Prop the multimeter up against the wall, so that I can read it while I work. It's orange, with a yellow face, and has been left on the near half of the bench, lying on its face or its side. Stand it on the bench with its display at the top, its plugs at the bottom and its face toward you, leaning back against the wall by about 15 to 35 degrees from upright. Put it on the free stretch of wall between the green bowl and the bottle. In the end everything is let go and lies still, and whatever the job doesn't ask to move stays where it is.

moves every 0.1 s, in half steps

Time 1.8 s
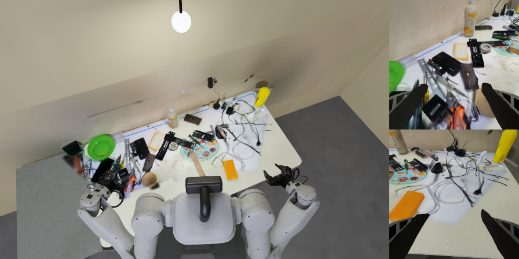C561 R608790345467558574591499542083e579771240 L407787338527558577594502466083e445772237

R498502504501498496500e504500502
R490506517500490488500e513500506
R478512533499478474500e528500514
R465512550503464462500e540498521
R452514560504454452500e551496529
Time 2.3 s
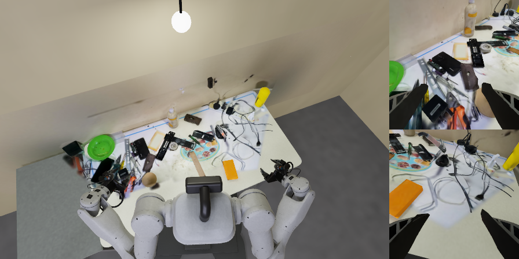C561 R605793351467564569582483555083e584771242 L407787338527558577594502466083e445772237

R441514565507446442500e558492534
R429512565510436435500e562488538
R418514560513428431500e567482545
R409514553515420429500e570476549
R400516538515414427500e570470551
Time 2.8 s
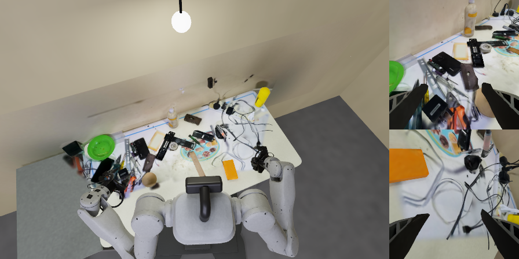C561 R588797367474577558514444581083e600767252 L407787338527558577594502466083e445772237

R398520521515408429500e568464553
R399528499513406433500e564458553
R410536480510408435500e560454550
R423542460506408438500e553450545
R438544446503412444500e547450542
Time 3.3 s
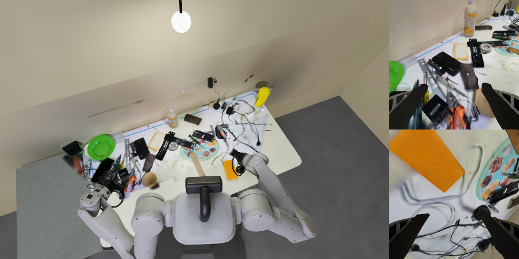C561 R565806364482587547415462538083e617755266 L407787338527558577594502466083e445772237

R460546436498420451500e540450535
R476544432496430455500e534452533
R492538438495442461500e529456528
R497532443494452471500e521464523
R503522458495466479500e514472514
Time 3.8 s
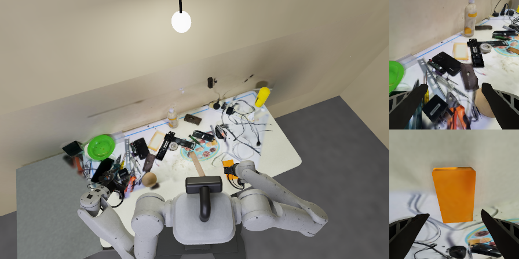C561 R562816349491593536401496486083e625744273 L407787338527558577594502466083e445772237

R504514472496480487500e507484509
R501504490499492496500e503494504
hold
hold
hold
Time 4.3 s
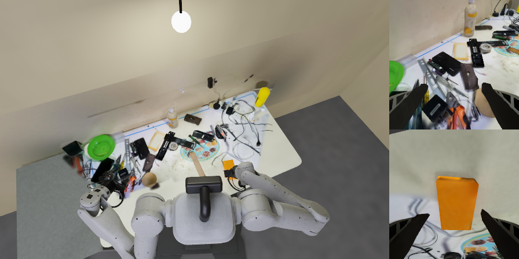C561 R562817347493594534402500480083e626742274 L407787338527558577594502466083e445772237

hold
R496508499
R494514501
R492520501
R495522505e496510514
R495524505e498506518
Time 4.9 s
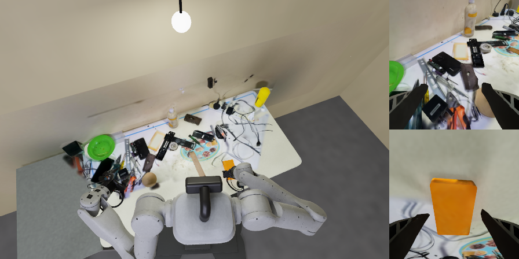C561 R560821348492594534402499480083e624745274 L407787338527558577594502466083e445772237

R499524508
R499524510
R499524508
R499524508e496508516
R497522508e498504518
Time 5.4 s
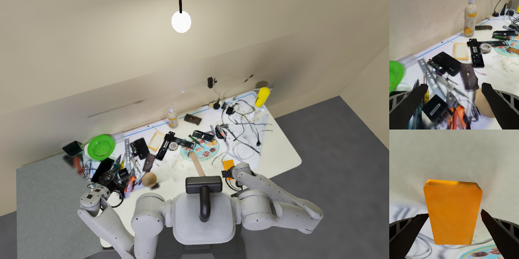C561 R560827350492594534402499480083e623748276 L407787338527558577594502466083e445772237

R501516508
R499510506
R500506502500502500460
R500502500500502500460
R500502500500500500460
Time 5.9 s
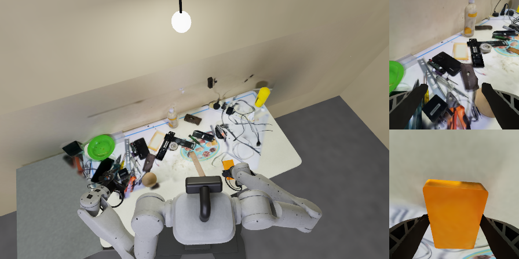C561 R560828350493594534402500480068e623748277 L407787338527558577594502466083e445772237

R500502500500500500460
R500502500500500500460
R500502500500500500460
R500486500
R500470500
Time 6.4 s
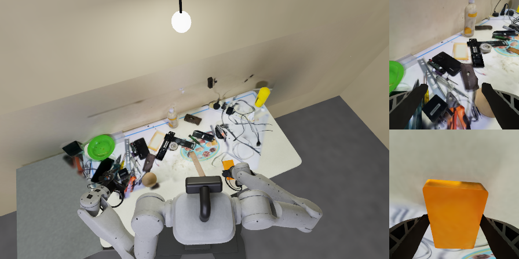C561 R560827350493594534402500480068e624746277 L407787338527558577594502466083e445772237

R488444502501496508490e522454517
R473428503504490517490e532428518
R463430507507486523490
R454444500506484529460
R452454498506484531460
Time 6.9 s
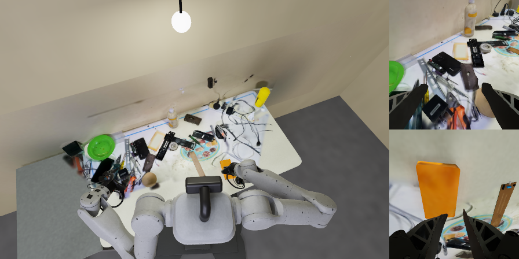C561 R550811350469588536407480469022e630731280 L407787338527558577594502466083e445772237

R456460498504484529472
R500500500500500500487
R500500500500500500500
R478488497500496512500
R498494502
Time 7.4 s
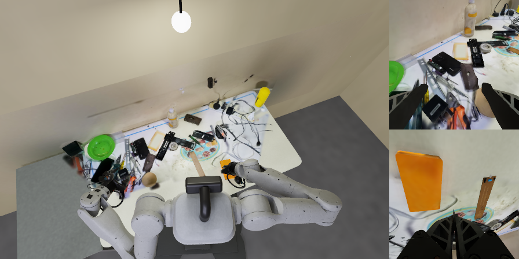C561 R546807350460585535411472465000e631724281 L407787338527558577594502466083e445772237

hold
hold
hold
R504504499499502496540
R508508497497502492540
R510510497495504489540
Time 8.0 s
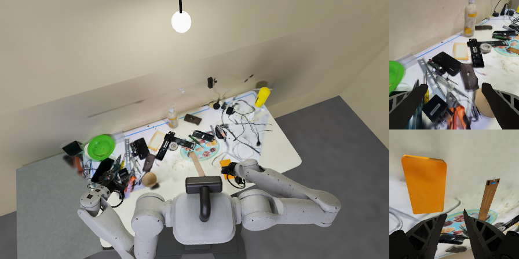C561 R547809350464587534409476467037e631727281 L407787338527558577594502466083e445772237

R514512498496506487540
R508508497497504492539
R506508497497502492523
R510510497495504489508
R508510497495504489500
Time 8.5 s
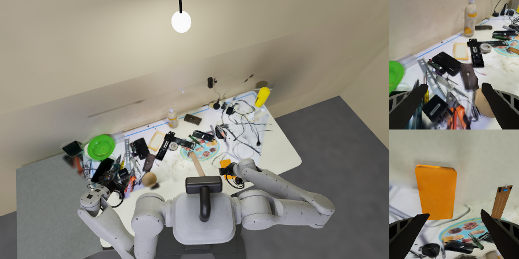C561 R551812349475591532406484471082e629735280 L407787338527558577594502466083e445772237

R506506499497502494500
R504506499499502496500
R510508499497504492500
R508508497497504492500
R506506501499502494500e498504512
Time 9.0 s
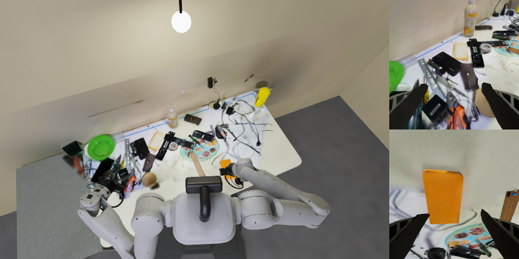C561 R553813348482593531404490474082e627740280 L407787338527558577594502466083e445772237

R504506499497502496500e500498514
R508504501497502494500
R506504501
R504506499499502496500
R506506499499502494500
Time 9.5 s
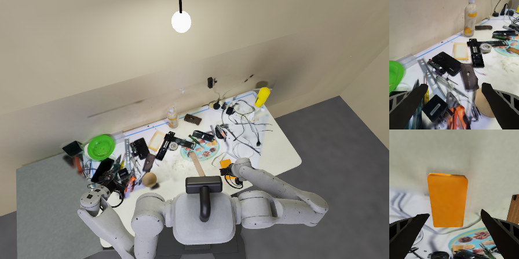C561 R554814348486595529403494475082e626740282 L407787338527558577594502466083e445772237

R504506499499502496500
R506506499499502496500e499500510
R506506499497502496500e500498512
R504502501
R504502501501502496500
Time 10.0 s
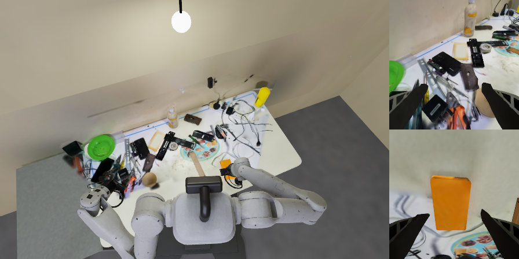C561 R556816348491596528403497477082e626742284 L407787338527558577594502466083e445772237

R506504499499502494500
R504506499
R502504500499500496500
R502504498
Re503494508
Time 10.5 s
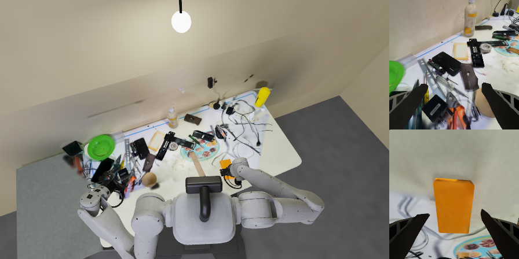C561 R557817347494596527403500478082e625744285 L407787338527558577594502466083e445772237

Re503490506
hold
hold
hold
R499508504
R499514506
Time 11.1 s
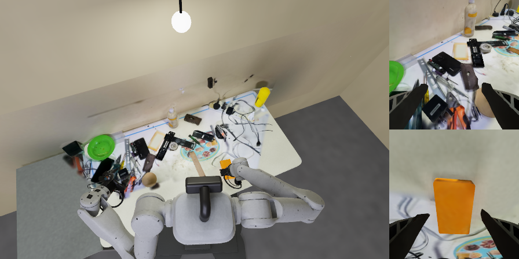C561 R557818348494596527403501478082e625743286 L407787338527558577594502466083e445772237

R499518506
R499520506
R500518502
R498516502e499498508
R498516502e499498508
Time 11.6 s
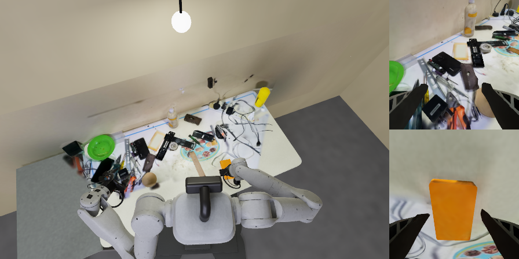C561 R556822349494596527403500478082e624745286 L407787338527558577594502466083e445772237

R501512506
R499510504
R499510504
R500510502
R500510502
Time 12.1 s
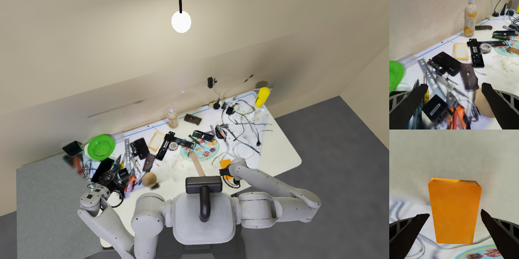C561 R557824350494596527402501478082e623746287 L407787338527558577594502466083e445772237

R498510502
R498510502
R498506500e503494508
R500506500e503492508
R502506502
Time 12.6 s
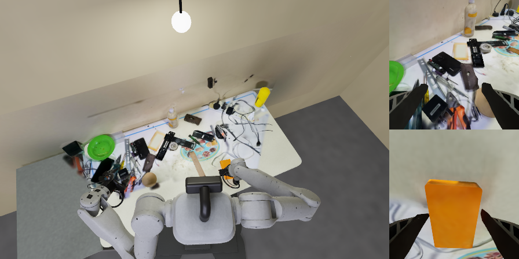C561 R556826350494596527403500478082e623746288 L407787338527558577594502466083e445772237

R501508504
R498506504
R498506504
R499508504
R500506502
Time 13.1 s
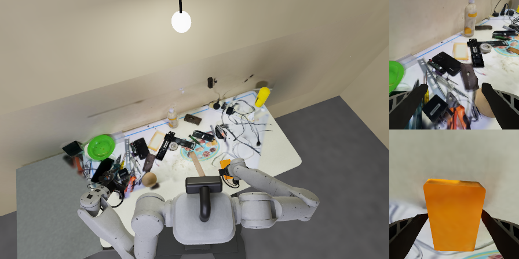C561 R556828351494596527402501478082e623747288 L407787338527558577594502466083e445772237

R500506500
R500506502
R498506500e501494508
R498504500500500500460e503494508
R502500500500500500460
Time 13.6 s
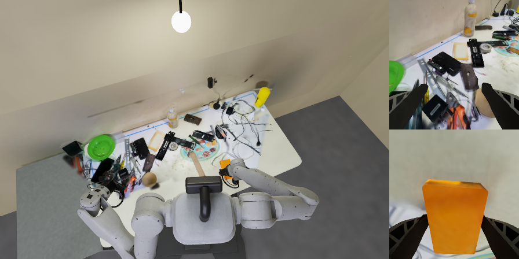C561 R556829351494596527403501478068e623747289 L407787338527558577594502466083e445772237

R500500500500500500460
R500500500500500500460
R500500500500500500460
R500500500500500500460
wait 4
R500484500
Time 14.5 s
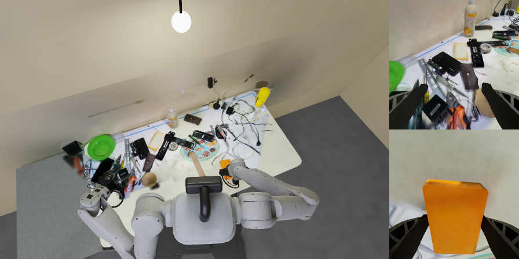C561 R556829351494596527402501478068e623746289 L407787338527558577594502466083e445772237

R500468500
R485438508503492508490
R469420508504486517490
R458422511507482525490
R450434510508478529490
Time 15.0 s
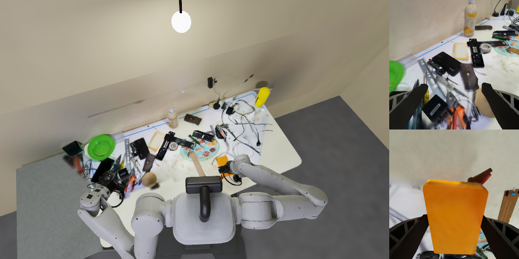C561 R548813351477593527406486467068e627737289 L407787338527558577594502466083e445772237

R452442510507478527490
R451448506506478529490
R452448510508478529490
R455452508506478529490
R453452508506478529490
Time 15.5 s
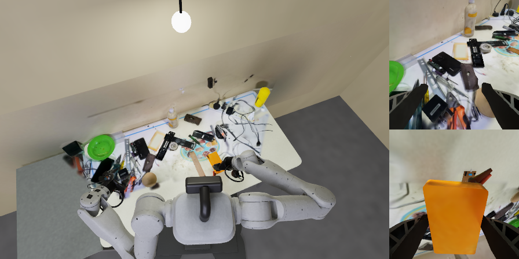C561 R534800352446581523423464448068e629730288 L407787338527558577594502466083e445772237

R454454510506478529490
R452454510506478529490
R452454510506480529490
R450452510506480529490
R450454512506478531490
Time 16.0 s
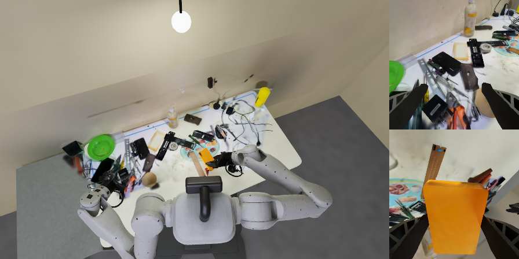C561 R523789353425564514445450433068e628733289 L407787338527558577594502466083e445772237

R448454511506478531490
R450456510504480531490e482532530
R449454508506478531490e477532535
R451456508506478529490
R448454509506478531490
